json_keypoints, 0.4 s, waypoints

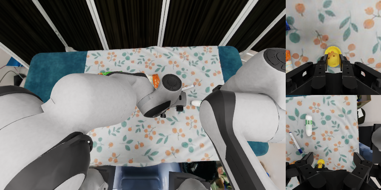R 328 -252 309, -3 -3 -100, -100 0 3, 85. L 396 -82 74, 0 0 -100, -100 -1 0, 24. Camera 156 -6 870, 36 4 -93, 9 -100 -1
{"right": {"points": [331.1, -248.5, 428.5, 380.0, -251.5, 307.0, 275.1, -251.5, 310.1]}, "left": {"points": [395.4, -81.5, 194.0, 373.6, -82.0, 73.9, 418.0, -81.4, 74.1]}}

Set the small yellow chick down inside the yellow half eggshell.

{"left": {"points": [397.5, -82.8, 173.3, 387.4, -83.3, 53.3, 407.8, -83.0, 53.3]}}
